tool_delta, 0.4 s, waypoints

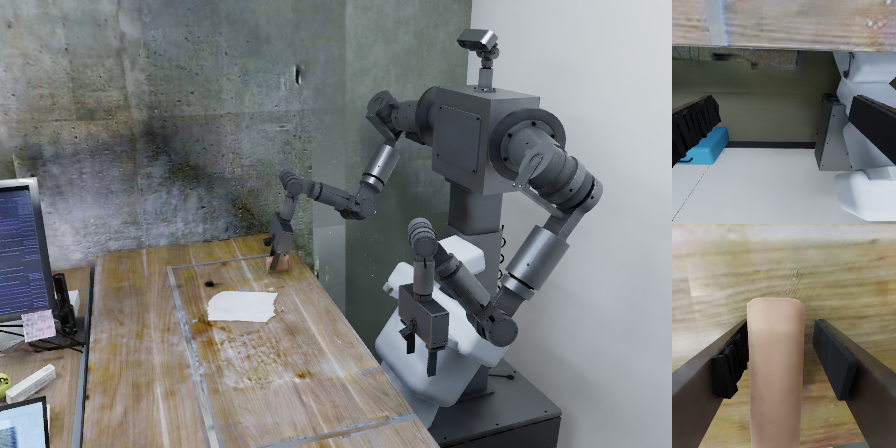R -228 857 1938, -29 96 3, -26 -11 96, 42. L 205 797 1230, 2 100 0, -35 0 93, 96. Camera 893, 0 34 94, 100 0 0

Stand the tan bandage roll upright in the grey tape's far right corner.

R501499500500449500501
